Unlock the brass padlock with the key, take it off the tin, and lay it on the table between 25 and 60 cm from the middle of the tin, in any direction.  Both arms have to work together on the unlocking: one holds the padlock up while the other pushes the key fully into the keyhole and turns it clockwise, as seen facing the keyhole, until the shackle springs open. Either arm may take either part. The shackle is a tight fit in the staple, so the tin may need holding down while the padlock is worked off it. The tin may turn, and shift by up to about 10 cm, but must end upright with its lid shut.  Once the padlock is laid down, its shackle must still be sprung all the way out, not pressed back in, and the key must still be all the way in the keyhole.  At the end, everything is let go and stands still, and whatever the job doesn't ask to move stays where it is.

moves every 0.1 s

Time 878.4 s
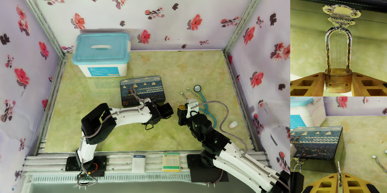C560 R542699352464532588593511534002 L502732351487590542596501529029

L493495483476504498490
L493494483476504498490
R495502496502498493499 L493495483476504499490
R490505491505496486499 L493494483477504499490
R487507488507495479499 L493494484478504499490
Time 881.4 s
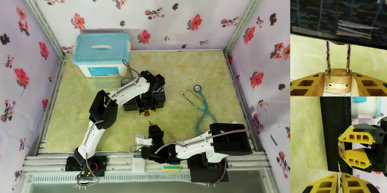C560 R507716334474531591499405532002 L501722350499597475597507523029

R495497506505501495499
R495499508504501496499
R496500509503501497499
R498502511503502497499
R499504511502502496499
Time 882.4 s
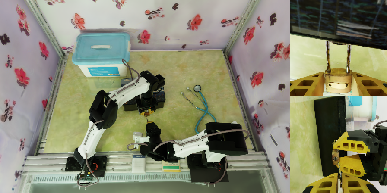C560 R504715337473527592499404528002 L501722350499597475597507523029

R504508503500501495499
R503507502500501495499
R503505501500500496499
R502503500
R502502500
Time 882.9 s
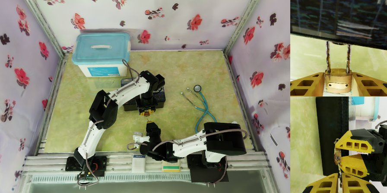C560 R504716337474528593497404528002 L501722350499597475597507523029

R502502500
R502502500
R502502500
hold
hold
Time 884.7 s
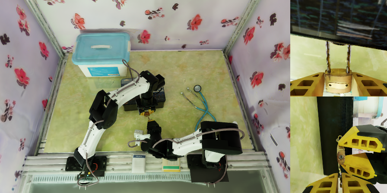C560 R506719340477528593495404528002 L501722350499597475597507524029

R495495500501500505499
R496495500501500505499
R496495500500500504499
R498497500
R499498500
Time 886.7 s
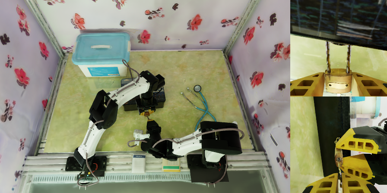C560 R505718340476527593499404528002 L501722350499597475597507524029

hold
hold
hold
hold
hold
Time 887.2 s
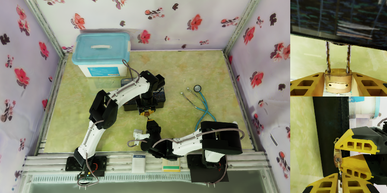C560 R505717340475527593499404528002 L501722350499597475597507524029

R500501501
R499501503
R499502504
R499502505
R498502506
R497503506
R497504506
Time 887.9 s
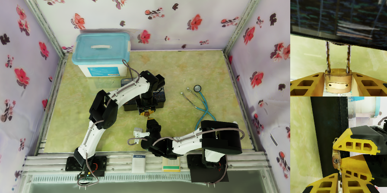C560 R505717342476528593501404529002 L501722350499597475597507524029

R496505505
R497506506
R497506507
R498506508
R498507508 L501499498
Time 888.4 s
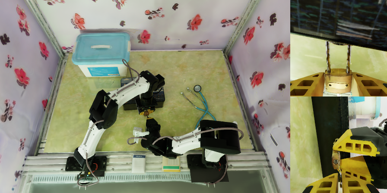C560 R504718343475528593501404529002 L501722351497597476597508524029

R498507509 L502499498
R499507509 L502499497
R499507510 L503499496
R499508510 L504498495498500498490
R500507509 L504498495498500497490
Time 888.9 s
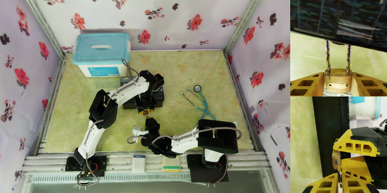C560 R503718344474528593501404529002 L500723352497597478597509524029

R500500500500500500499 L505498493497500497490
R500500500 L505498493497501497490
L505498493497501497490
L505498493497501497490
L505498493497501497490
R500501501 L505498493497501497490
R500502500 L505498493497500498490
R500502500 L505498493497500498490
R499503500 L505498493497500497490
R499503500 L505498493497501498490
R499503500 L504498494497501498490
R499504500 L504498494497500498490
R499504500 L504498493497500498490
R499504500 L504498494497500498490
R499504500 L504498494498500498490
R499504500 L505498494497500498490
R499504500 L504498494497500498490
R499504500 L504498494498501498490
R499504500 L505498494498501498490
R499504500 L504498494497500498490
R499504499 L503498495498500498490
R499503499 L502499497499500499490
R500503498 L501499498
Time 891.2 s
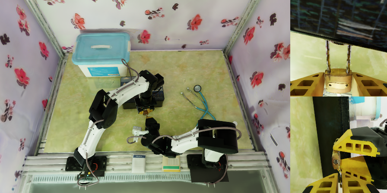C560 R503718344474528592501404529002 L500723352497597478597509525029

R500503497 L500500500500500500490
R500503497
R500503498
R501503499
R501503499
R501503498
R501503499
R501503499
R501503499
R501503499
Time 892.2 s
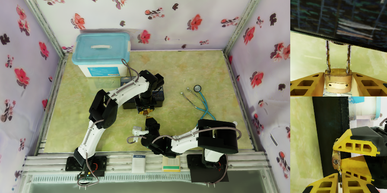C560 R503718344474528592502404529002 L500723352497597478597509525029

R501503499
R501502499
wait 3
R500501500
R499501500
hold
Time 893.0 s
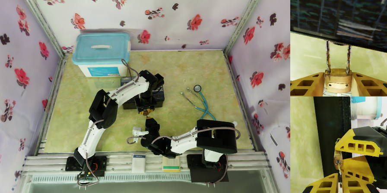C560 R503719344475528593501404529002 L500723352498597477597508525029

hold
R499500501
hold
R499501502 L499500501
R499501502
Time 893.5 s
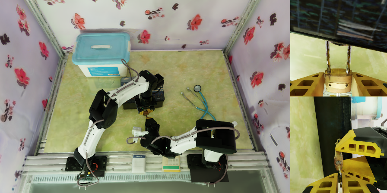C560 R503719344475528593501404529002 L500723351498597477597508525029

R499501503 L498500501
R499501503 L498500501
R499501502 L499500501
R498501501 L499500501
R498501501 L499500501
R498501501 L498500501
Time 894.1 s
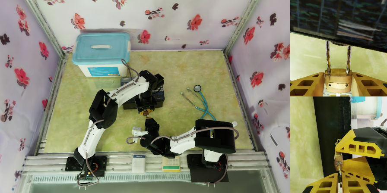C560 R503719344475527593501404528002 L500723351498597476597508525029

R498501501 L498500501
L499500501
L499500501
L499500502
L499500501
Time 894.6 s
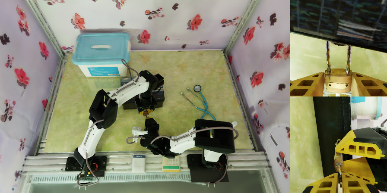C560 R502719344475527593501404528002 L500723351498597476597508525029

L498500501
L498500502
L499500502
R500500501 L499500501
R500501503 L499500502
R500501504 L499500502
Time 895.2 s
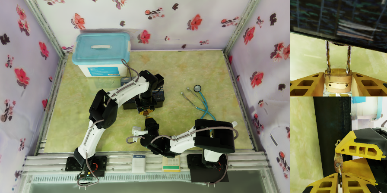C560 R502719345475527593501404528002 L500723351498597476597508525029

R500502504 L499500502
R500502504 L499500502
R500502505 L499500502
R500502505
R500502505
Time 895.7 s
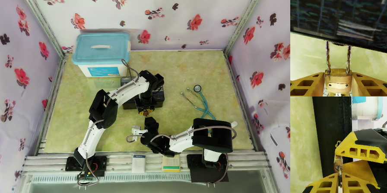C560 R502720346474527593501404528002 L500723351497597477597509525029

R500502505
R500502506
R500503506
R500503507
R501503506
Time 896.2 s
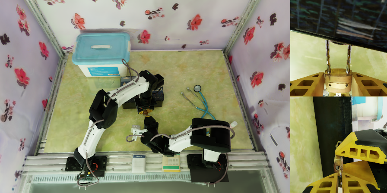C560 R501720347474527593502404528002 L499723352496597478596510524029

R501502505 L502499499
R502502505 L502499498
R502502505 L502499498
R502502504 L502499498
R502502504 L502499498
R502502504 L502499498
R502502504 L502499498
R502502505 L502499498
R501503506 L502498497
R501503507 L502498497
R501504508 L502498496
R501504508 L502498496
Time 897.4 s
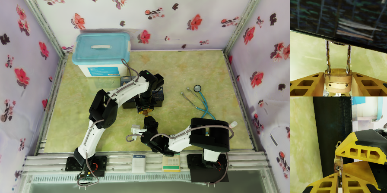C560 R501720347474526593502404528002 L499723353496598478596510525029

R501504508 L503498495
R501504508 L503498494
R501505509 L503497493
R501504508 L503497493
R501504508 L503497493
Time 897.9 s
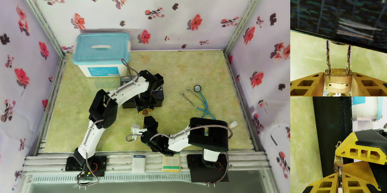C560 R501720348474526593502404527002 L499723353496598479596510525029

R501504508 L503497493
R501504507 L503497493
R501504507 L503497492
R501504507 L503497492
R501504507 L503497492
R501504507 L503497492
R501504507500501499499 L503497492
R501504507501501499499 L503497492
R501505507502501498499 L503497492
R501504507503500498499 L504497492
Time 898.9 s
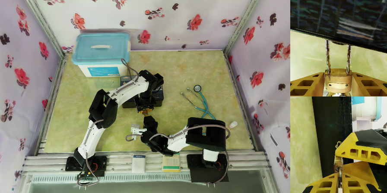C560 R501721348474524594502403526002 L499723353496598479596510525029

R502504507503500498499 L504497491
R502504506503500497499 L504497491
R502504505503500497499 L504497491
R503504505503500497499 L504497491
R503504505502500498499 L505497490497501499490
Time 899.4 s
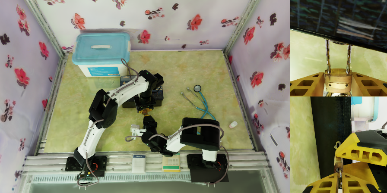C560 R500721349474520595501402521002 L498723354495598480596510525029

R503504504 L505497490497501498490
R503504504 L505497490497501498490
R504504504 L505496490497501498490
R504504504 L505497490497501498490
R504504504 L505497490497501498490
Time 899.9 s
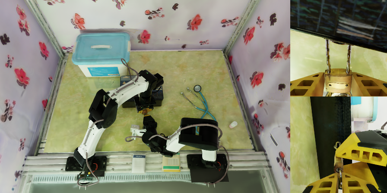C560 R500721349474519595501402520002 L498723354495598480596510525029

R504504504 L505496490497501498490
R504504504 L505496490497501498490
R504504504 L505497490497501498490
R504504504 L505497490497501498490
R503504504498502504499 L505496490497501498490
R503504504496503510499 L505496490497501498490
R504504504494505517499 L505497490497501498490
R504504504493507522499 L505497490497501498490
R504504504492508525499 L505496490497501498490
R504504504491509527499 L505496490497501498490
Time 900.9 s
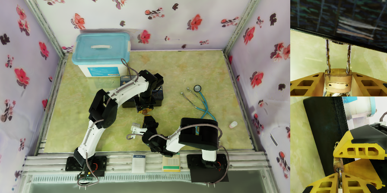C560 R500721349474519595518405524002 L498723354495598480596510525029

R503504504491509527499 L505496490497501498490
R503503504491510527499 L505497490497501498490
R503503504491510526499 L505496490497501498490
R503503504491510526499 L505496489497501498490
R503503503491509525499 L505496489497501498490
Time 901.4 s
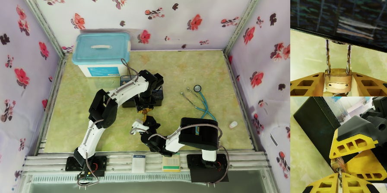C560 R500721349476520595550419530002 L498723354495598480596510525029

R503503503492509524499 L505496488496501498490
R503503502492508521499 L505496488496501498490
R503502502493507518499 L505496488496500498490
R504502502494506512499 L505496488496501498490
R504502502496504506499 L505496488496501498490
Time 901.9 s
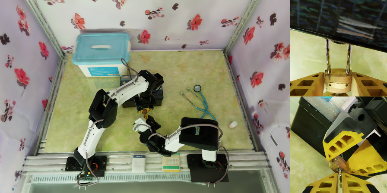C560 R500721350478521595573438530002 L498723354495598481596510525029

R503502502497503502499 L505496488496501498490
R504502502498502500499 L505496488496501498490
R504502502 L505496487496501498490
R503502502 L505496487496501498490
R503502502 L505496487496501498490
R503502502 L505496487496501498490
R504501501497502502499 L505496487496501498490
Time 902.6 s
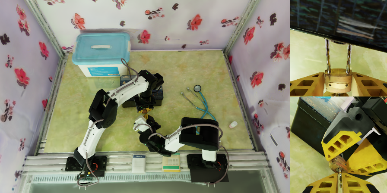C560 R500721350478521595574440530002 L498723354495598481596510525029

R504501499497503504499 L505496487496501498490
R505500497496504506499 L505496488496501498490
R505500496496504507499 L505496487496501498490
R505500494496503505499 L505496487496501498490
R505499494497502503499 L505496488496501499490
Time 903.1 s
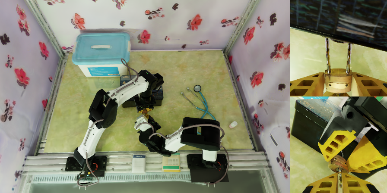C560 R500721349478522595580448531002 L498723354495598480596510525029

R506499494 L505496488496501499490
R506499495 L504496489497501499490
R506499496 L504496490497501499490
R506499496 L504496491497501499490
R506499497 L504496491
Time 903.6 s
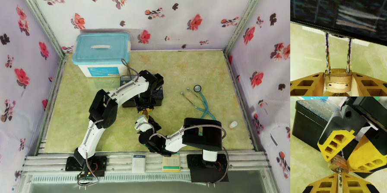C560 R500721348478523595581450531002 L499723353496598479596510525029

R506499497 L504497491
R505500498 L504497492
R505500499 L503497494
R504500500 L503497494
R504500500 L503497494
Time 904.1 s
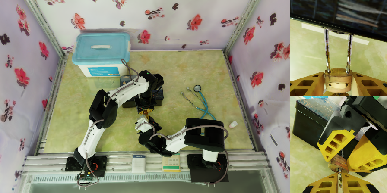C560 R501721348478524595580449531002 L499723352496597478596510525029

R503500501 L502497495
R502500501 L501497496
L501497497
L501497497
R501500501500500500518 L501497497
R501500501500500500518 L500497497
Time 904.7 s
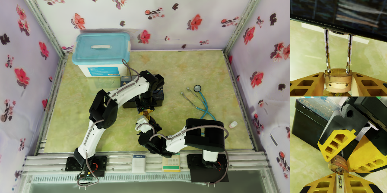C560 R501721347479524595580448531012 L500723351496597477597509524029

R500500500500500500512 L500497498
L498498504
L498498504
L498498504
R499499500500500500515 L498498504
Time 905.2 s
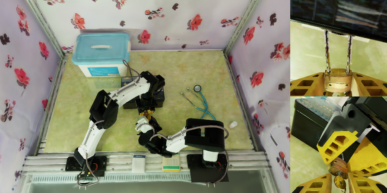C560 R502721347479524595580448531021 L500723350496597476597510524029

R500499499500500500515 L498498504
R501497494500500500508 L498498503
R502496489 L498499505
R504495484 L497500505
R505494482 L497500506503500501490
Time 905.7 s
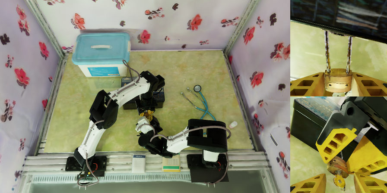C560 R502721345479525595580448531032 L500722349497596474597510524029

R519492483496501503500 L496502507504500502490
R534491486491501506500 L495503508505500503490
R540492489488501507500 L494504507505500504490
R541495489486501508500 L494504507506501506490
R541501489483500507500 L493504506506501507490
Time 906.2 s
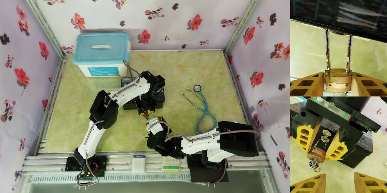C560 R513714341476532592586462535032 L500722349495597475597511523029

R541507489483499504500 L493504506506501507490
R543508490481499503500 L493504506506500508490
R543508489479498503500 L494505506507500510490
R537510490481497502500 L495505507507500509490
R532512494479496502500 L496506508508500509490
